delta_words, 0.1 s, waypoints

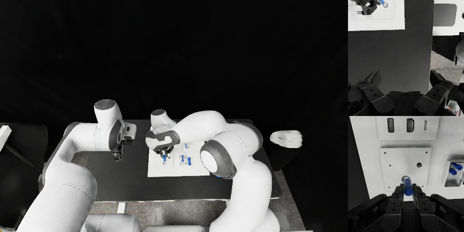R -39 1004 541, 8 97 -21, 100 -7 4, 15. L -234 786 438, -1 100 -2, 1 -2 -100, 85. Camera 1093, 2 76 65, 100 -2 0

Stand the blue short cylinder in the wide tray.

R right 60 up 23 near 12 tipaway 6 tipleft 3 close 15
